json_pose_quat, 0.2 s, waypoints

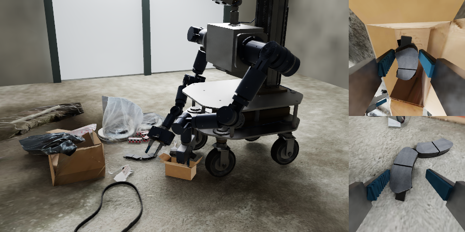R 397 -198 26, 63 36 -68, 50 -86 1, 63. L 285 82 54, -9 -19 -98, 67 71 -20, 43. Camera 910 1612 944, -32 -88 -34, -94 34 0
{"right": {"position": [0.397, -0.198, 0.026], "rotation": [0.100, -0.885, -0.240, -0.385], "gripper": 0.063}, "left": {"position": [0.285, 0.082, 0.054], "rotation": [0.008, -0.366, -0.924, 0.107], "gripper": 0.043}}

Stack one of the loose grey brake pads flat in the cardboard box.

{"right": {"position": [0.391, -0.186, 0.023], "rotation": [0.085, -0.884, -0.228, -0.399], "gripper": 0.020}, "left": {"position": [0.285, 0.082, 0.051], "rotation": [0.006, -0.367, -0.924, 0.108], "gripper": 0.059}}
